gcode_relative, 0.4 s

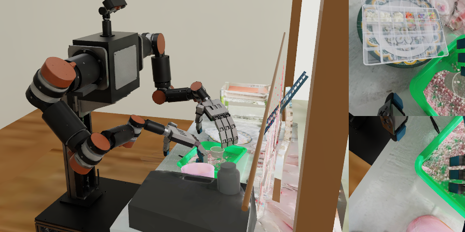R 383 -104 55, -32 -14 -94, -95 1 32, 121, tips -101 -40 148, -151 -184 137, -122 -201 135, -93 -218 133. L 461 187 69, -12 21 -97, 96 -24 -17, 145, tips -104 36 147, -160 209 123, -127 221 126, -95 235 127. Camera 942 -1679 868, -32 88 -34, 94 34 0

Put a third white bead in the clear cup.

T1 G91 G1 X-0.1 Y-0.1 Z-2.6 A0.0 B0.0 C0.0 S122.0
T2 G91 G1 X0.0 Y0.0 Z0.0 A0.0 B0.0 C0.0 S144.5
